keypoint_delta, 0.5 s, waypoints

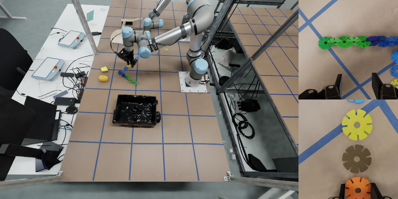R 16 1004 1212, 0 100 0, -81 0 59, 38. L -126 843 799, 0 100 0, -81 0 58, 44. Camera 1018, 4 88 48, 100 -5 0

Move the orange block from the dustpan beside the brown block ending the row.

R488468509509500492485499509 L500500500504500497496500503
